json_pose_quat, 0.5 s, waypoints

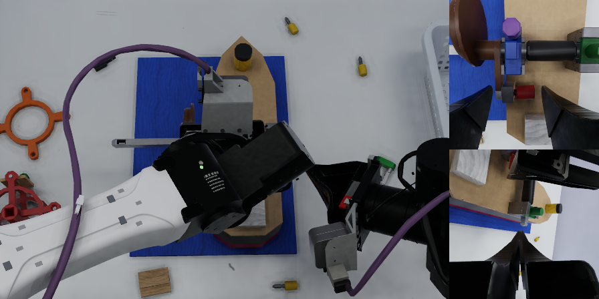R 255 -114 149, 33 85 -40, 54 18 82, 0. L 271 5 117, 65 3 -76, 5 -100 0, 57. Camera 4 4 860, 37 0 -93, 2 -100 1
{"right": {"position": [0.255, -0.114, 0.149], "rotation": [0.021, -0.335, -0.768, -0.546], "gripper": 0.000}, "left": {"position": [0.271, 0.005, 0.117], "rotation": [0.006, -0.937, -0.022, -0.350], "gripper": 0.057}}

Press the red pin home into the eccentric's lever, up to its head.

{"left": {"position": [0.269, 0.007, 0.111], "rotation": [0.009, -0.939, -0.018, -0.343]}}
